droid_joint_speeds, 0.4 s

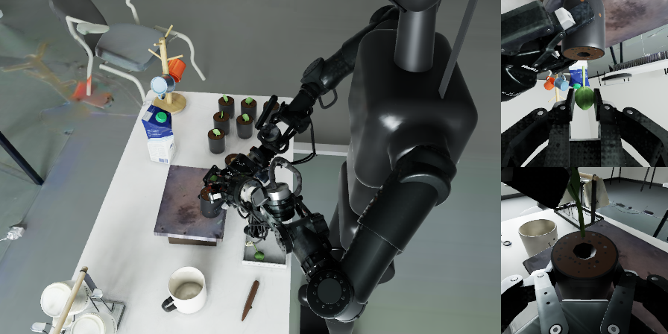R joints 36 -2 21 59 44 6 3, 436 57 131, 59 74 -32, 79 -62 0, 63. L joints -35 28 -33 -106 -56 25 -19, 411 57 228, 64 -58 -50, 72 68 12, 28. Camera 240 753 1057, 8 -67 -73, -99 -12 0

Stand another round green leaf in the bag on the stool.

[0.00, 0.00, 0.00, 0.00, 0.00, 0.00, 0.00, 0.41, 0.01, -0.01, 0.03, 0.04, 0.03, -0.05, 0.03, 0.71]
